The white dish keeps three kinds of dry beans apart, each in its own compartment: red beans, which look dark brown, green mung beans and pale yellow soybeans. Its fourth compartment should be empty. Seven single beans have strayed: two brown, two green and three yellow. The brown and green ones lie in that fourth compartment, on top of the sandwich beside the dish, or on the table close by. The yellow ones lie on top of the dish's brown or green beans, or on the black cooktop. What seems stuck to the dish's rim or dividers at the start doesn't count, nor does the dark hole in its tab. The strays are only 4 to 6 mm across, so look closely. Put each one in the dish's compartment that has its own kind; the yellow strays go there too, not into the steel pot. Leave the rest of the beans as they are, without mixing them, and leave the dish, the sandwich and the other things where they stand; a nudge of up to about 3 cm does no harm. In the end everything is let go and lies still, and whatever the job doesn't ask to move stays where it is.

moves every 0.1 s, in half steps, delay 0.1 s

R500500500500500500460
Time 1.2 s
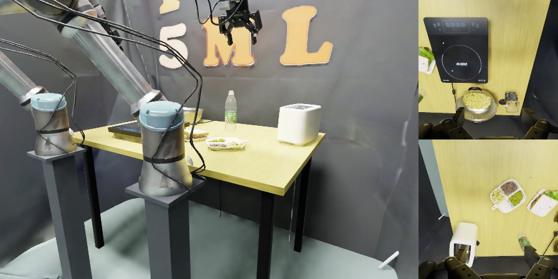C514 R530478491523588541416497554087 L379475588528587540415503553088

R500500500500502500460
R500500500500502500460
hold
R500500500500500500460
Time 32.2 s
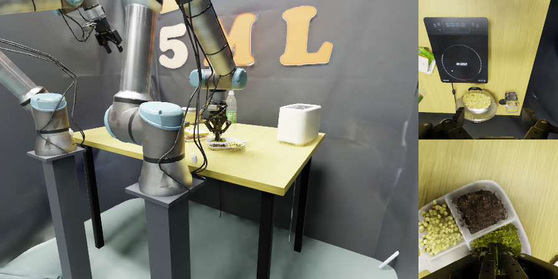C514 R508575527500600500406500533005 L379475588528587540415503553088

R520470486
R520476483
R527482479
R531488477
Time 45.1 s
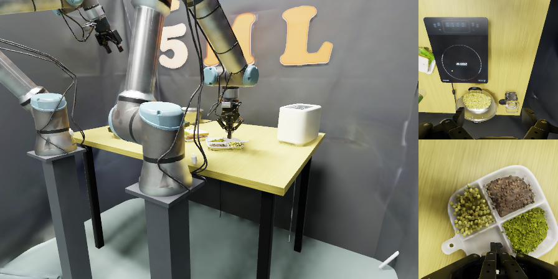C514 R522572529500600500405500532002 L379475588528587540415503553088

R459492496
R460494495
R463496496
R466496497
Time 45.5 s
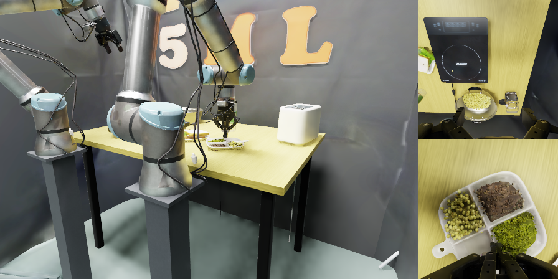C514 R517571528500600500405500532002 L379475588528587540415503553088

R469496499
R474498499
R477500500
R478500499
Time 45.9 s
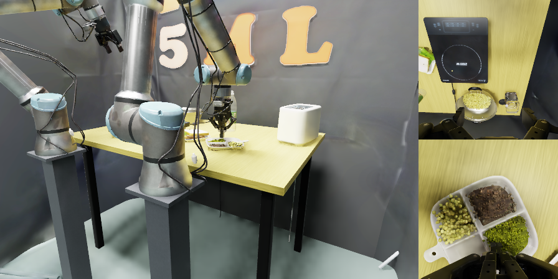C514 R513571528500600500405500532002 L379475588528587540415503553088

R481500499
R481500499
R484500500
R484500500
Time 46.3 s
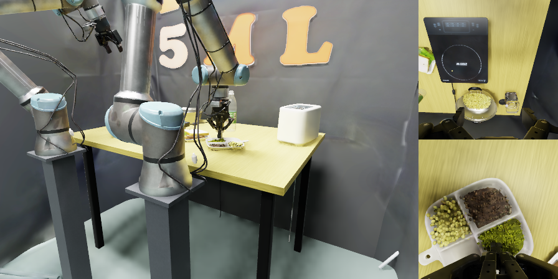C514 R511572528500600500405500532002 L379475588528587540415503553088

R487500501
R488500500
R491500501
R494500501
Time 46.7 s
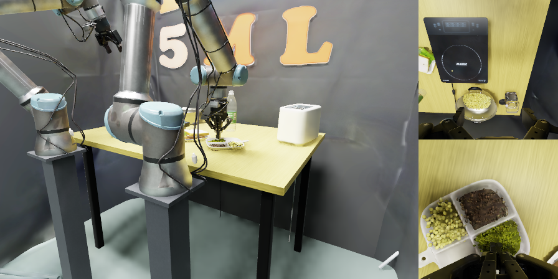C514 R509572528500600500405500532002 L379475588528587540415503553088

R494502501
R494502501
R496504500
R496504500
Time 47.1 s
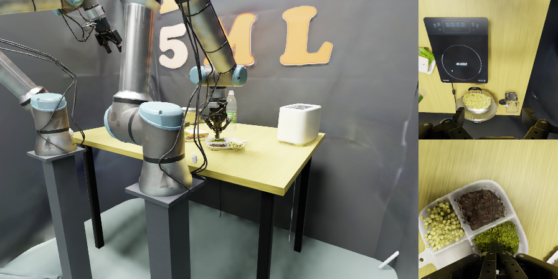C514 R508572528500600500405500532002 L379475588528587540415503553088

R496506500
R496506500
R496506500
R496506500
